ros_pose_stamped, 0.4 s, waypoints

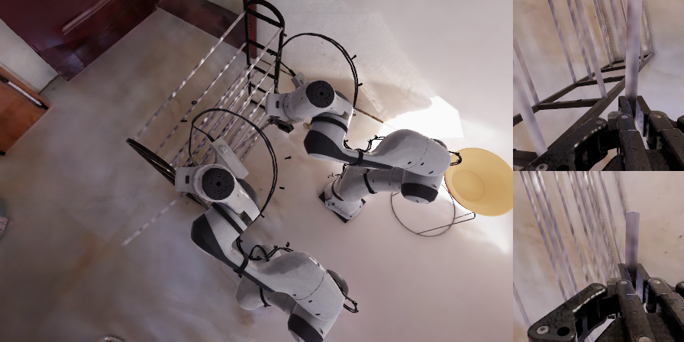R 364 -103 615, 42 -1 -91, -91 1 -42, 12. L 361 227 621, 43 0 -90, -90 0 -43, 11. Camera 46 272 1456, 24 -22 -95, -68 -73 0
right_pose: {position: {x: 0.3638, y: -0.1033, z: 0.6146}, orientation: {x: -0.687, y: 0.694, z: -0.155, w: 0.150}}
right_gripper: {position: 0.0117}
left_pose: {position: {x: 0.3610, y: 0.2267, z: 0.6210}, orientation: {x: -0.689, y: 0.691, z: -0.155, w: 0.154}}
left_gripper: {position: 0.0113}

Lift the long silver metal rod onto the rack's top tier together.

right_pose: {position: {x: 0.3970, y: -0.1632, z: 0.7487}, orientation: {x: -0.632, y: 0.706, z: -0.239, w: 0.212}}
right_gripper: {position: 0.0000}
left_pose: {position: {x: 0.4283, y: 0.1608, z: 0.7556}, orientation: {x: -0.633, y: 0.705, z: -0.241, w: 0.213}}
left_gripper: {position: 0.0003}
